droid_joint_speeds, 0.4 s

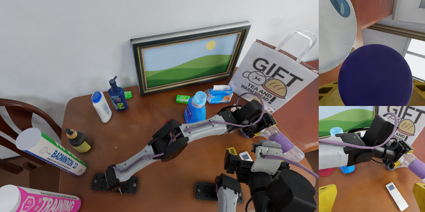R joints -18 22 78 -84 -7 -11, 74 -233 340, 87 -15 -46, -11 -99 12, 94. L joints -64 144 129 -13 19 -90, 253 -413 164, 8 -89 -44, 20 -42 89, 61. Camera -93 29 840, 53 4 -85, 8 -100 1

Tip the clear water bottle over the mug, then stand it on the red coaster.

[0.00, 0.00, 0.00, 0.00, 0.00, 0.00, 0.00, 0.07, -0.62, -0.52, -0.44, -0.12, 0.90, 0.78]
